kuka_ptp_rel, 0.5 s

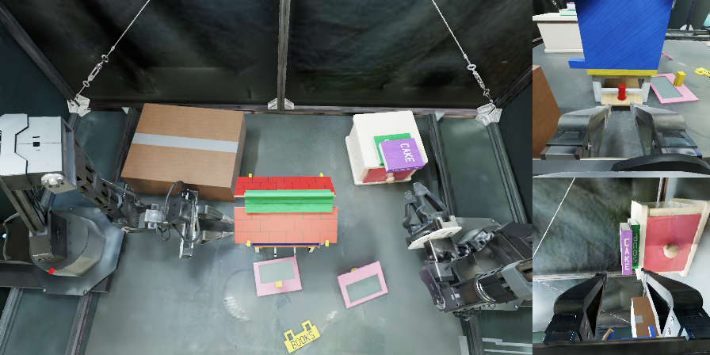R joints 33 11 68 -64 95 -98, 121 -290 143, 99 13 0, 0 2 -100, 40. L joints 19 22 71 16 -76 0, 58 115 44, 3 -96 -29, -100 -4 2, 22. Camera -154 8 792, 42 3 -91, 3 -100 -1

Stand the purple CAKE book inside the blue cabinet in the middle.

R: PTP_REL {A1 -4.91, A2 1.11, A3 0.67, A4 -5.05, A5 -1.20, A6 0.92}
L: GRIP(22.6)
